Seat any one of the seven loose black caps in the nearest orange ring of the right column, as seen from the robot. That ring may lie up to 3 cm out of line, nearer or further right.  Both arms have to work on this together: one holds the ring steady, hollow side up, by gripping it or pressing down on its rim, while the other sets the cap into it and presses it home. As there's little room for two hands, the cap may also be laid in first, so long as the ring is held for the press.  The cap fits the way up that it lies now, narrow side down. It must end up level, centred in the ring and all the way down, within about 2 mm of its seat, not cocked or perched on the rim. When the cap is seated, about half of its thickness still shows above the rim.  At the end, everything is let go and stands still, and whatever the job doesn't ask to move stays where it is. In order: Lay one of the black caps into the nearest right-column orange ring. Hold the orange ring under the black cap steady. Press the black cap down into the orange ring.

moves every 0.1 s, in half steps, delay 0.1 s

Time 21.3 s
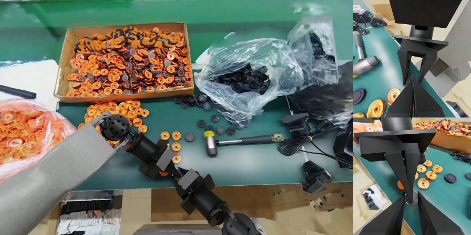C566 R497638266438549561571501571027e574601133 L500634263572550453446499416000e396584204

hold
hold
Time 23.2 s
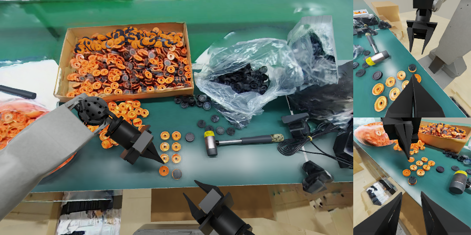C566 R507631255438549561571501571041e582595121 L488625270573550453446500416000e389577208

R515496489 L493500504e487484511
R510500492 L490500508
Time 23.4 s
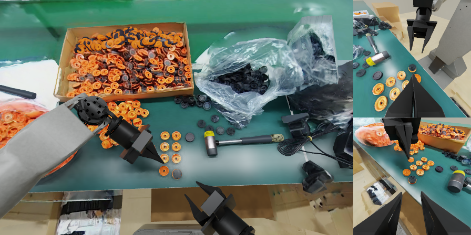C566 R508630254438549561571501571041e583594120 L488625270573550453446499416000e388576208

R505502497 L492500506
L498502501
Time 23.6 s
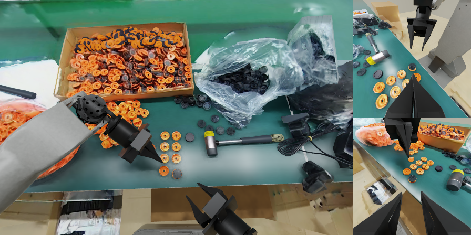C566 R509630253438549561571501571041e584593120 L487625271573550453446500416000e387575209

hold
hold
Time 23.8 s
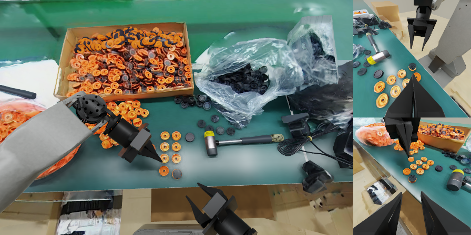C566 R509630253438549561571501571041e584593120 L487625271573550453446500416000e387575209

hold
hold
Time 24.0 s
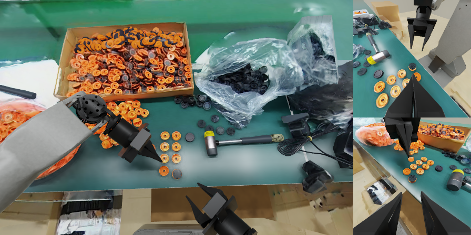C566 R509630253438549561571501571041e584593120 L487625271573550453446500416000e387575209

hold
hold
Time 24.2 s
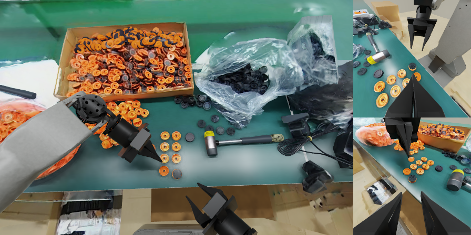C566 R508630253438549561571501571041e584593120 L487625271573550453446500416000e387575209

hold
hold
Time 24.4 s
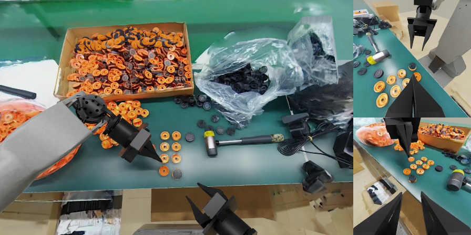C566 R508630253438549561571501571041e584593120 L487625271573550453446500416000e387575209

hold
hold
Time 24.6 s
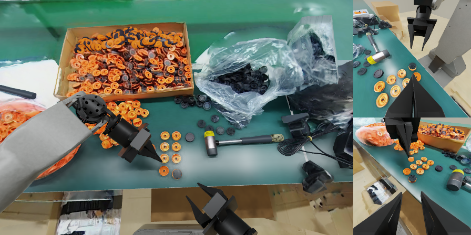C566 R509630253438549561571501571041e584593120 L487625271573550453446500416000e387575209

hold
hold
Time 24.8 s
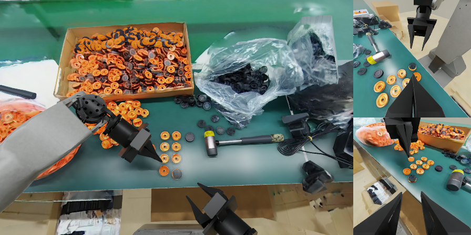C566 R509630253438549561571501571041e584593120 L487625271573550453446500416000e387575209

done
